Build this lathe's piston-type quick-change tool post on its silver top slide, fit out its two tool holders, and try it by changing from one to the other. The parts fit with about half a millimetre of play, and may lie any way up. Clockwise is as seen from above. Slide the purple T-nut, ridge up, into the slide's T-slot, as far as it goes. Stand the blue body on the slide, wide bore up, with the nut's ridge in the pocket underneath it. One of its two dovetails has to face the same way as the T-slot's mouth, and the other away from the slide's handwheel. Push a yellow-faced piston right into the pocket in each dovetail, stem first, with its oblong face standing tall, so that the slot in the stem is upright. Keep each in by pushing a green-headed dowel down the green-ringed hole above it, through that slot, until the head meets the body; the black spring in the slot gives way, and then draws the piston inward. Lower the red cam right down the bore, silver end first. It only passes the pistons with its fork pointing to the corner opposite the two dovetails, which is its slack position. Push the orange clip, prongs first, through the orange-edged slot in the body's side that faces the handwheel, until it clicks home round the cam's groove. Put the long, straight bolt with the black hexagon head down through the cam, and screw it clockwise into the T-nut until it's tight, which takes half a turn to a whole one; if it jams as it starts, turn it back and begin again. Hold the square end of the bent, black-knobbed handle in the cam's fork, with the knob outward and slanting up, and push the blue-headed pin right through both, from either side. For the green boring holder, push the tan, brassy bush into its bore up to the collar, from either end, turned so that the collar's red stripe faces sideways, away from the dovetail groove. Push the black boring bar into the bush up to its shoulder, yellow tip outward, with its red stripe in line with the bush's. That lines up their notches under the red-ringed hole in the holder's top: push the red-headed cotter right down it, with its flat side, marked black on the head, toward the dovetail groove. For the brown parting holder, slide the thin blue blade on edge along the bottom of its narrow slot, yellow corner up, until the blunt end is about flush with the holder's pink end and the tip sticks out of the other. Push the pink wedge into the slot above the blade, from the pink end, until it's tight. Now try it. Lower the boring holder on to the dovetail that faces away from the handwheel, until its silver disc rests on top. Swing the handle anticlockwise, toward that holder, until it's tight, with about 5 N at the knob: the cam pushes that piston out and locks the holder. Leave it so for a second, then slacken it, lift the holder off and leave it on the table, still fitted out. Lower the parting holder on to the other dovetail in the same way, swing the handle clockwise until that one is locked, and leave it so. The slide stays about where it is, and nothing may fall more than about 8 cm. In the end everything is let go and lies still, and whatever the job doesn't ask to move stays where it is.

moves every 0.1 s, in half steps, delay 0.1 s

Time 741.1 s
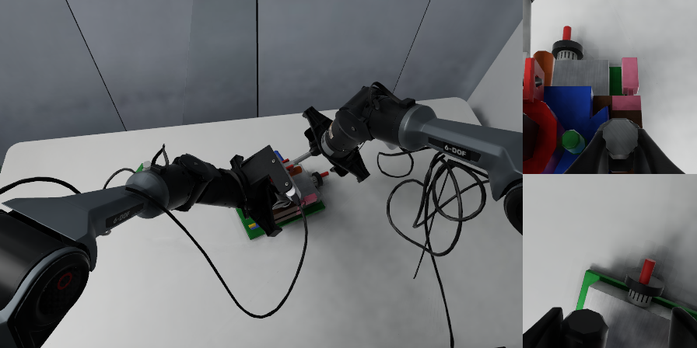C556 R536653355492593536561533428059 L512653330563571530543500410017

R510506439494508499500
R503508446494508499500
R498508453494506497500
R496508457496504497500
R495508463496504497500
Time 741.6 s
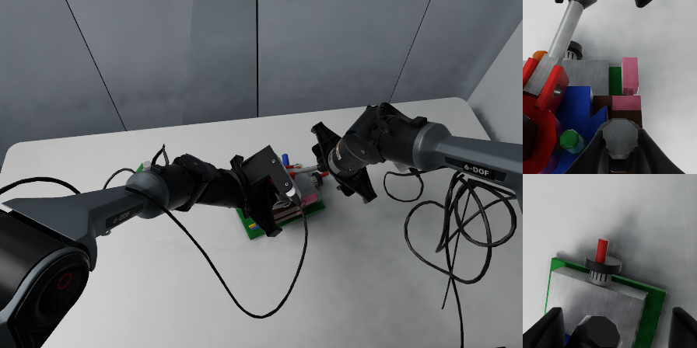C556 R538653345494594535556532423059 L513653330563571530543500410017

R499508466494502497500
R497510465494502497500
R497510463494500497500
R497510465492500497500
R499512466491498495500
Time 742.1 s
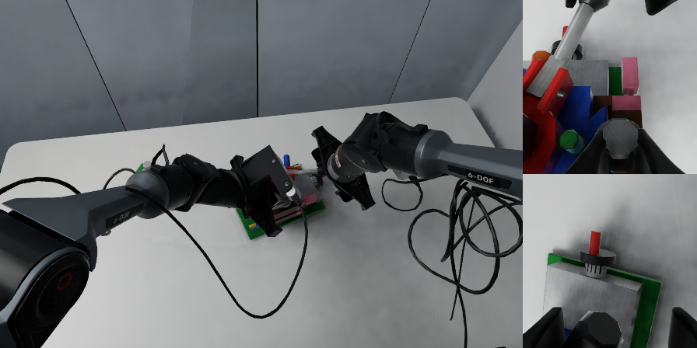C556 R537653343494593536553533422059 L513653330563571530543500410017

R500514466489498494500
R500514466489498494500
R502514468491498495500
R502514468491498495500
R502514470491498495500
R502514470491500495500
R502514470491500495500
R502514472491498495500
R503514476491498495500
